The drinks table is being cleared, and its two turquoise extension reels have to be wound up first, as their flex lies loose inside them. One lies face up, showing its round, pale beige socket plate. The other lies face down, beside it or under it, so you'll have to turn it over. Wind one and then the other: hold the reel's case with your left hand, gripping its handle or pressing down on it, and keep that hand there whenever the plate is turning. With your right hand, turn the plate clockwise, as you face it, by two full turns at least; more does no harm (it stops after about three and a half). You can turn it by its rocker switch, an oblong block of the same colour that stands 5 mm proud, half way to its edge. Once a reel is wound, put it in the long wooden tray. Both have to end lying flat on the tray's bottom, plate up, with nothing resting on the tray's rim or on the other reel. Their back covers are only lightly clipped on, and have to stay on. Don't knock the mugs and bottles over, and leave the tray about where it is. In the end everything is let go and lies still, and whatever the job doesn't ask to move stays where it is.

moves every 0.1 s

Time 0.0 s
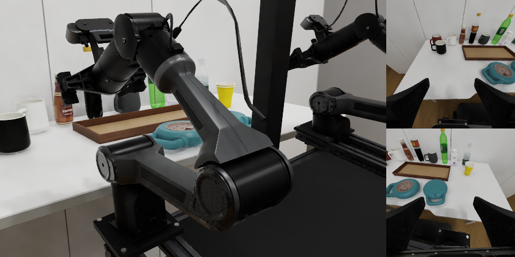C516 R574529516437549560569500572100 L454532424450550570579494561100

R498498500498499499460 L501501504500501498460
R497496500496498498460 L502501508501502497460
R486487503490495494460 L506505522501507490460
R476478505484492491476 L510507536501511484465
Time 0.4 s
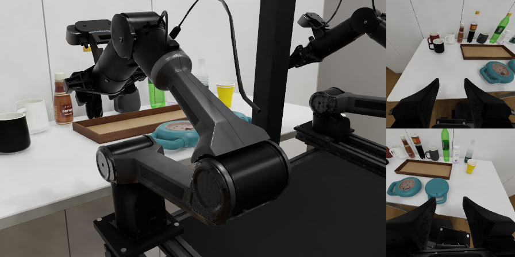C516 R571527516437556554566502575050 L455533427456554572581490557048

R456475509479489486488 L516511550501513475478
R442476510477488482500 L520513558501513470492
R429487508478488480500 L524518560500511466500
R422497503480488479500 L527521560499508464500
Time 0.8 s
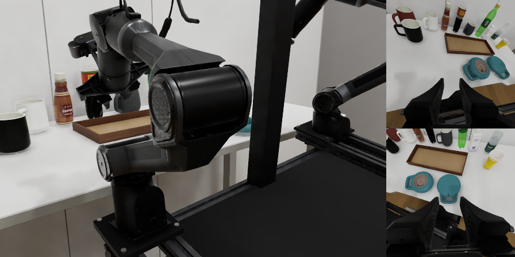C516 R552520518444578527556511582043 L462539444486565575582465546033

R422511498484491478500 L528526556497503463500
R424519493487491478500 L528530553494500463500
R428529484489492479500 L527537547491495465500
R432535480492493480500 L527542542488493467500
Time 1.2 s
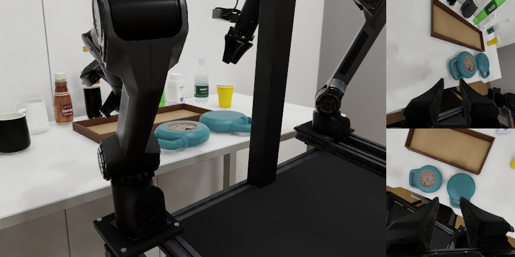C516 R527527516465593508549511586043 L472551460515572568562440550033

R438542474494494481500 L523542533487491473500
R443546472496494481500 L519540525487489478500
R450551468497494482500 L512529516491491485500
R455554466499494482500 L507518510494493491500
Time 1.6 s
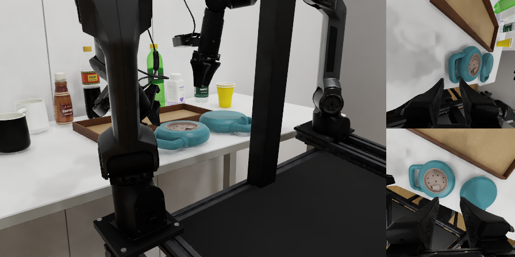C516 R508543506485599500544506590043 L478563467526576559542436564033

R465551467500495484500 L503508505498497495500
R472548469501496486500 L502504503
R484533479501497490500 L501502502
R491520488501498494500 L500502501
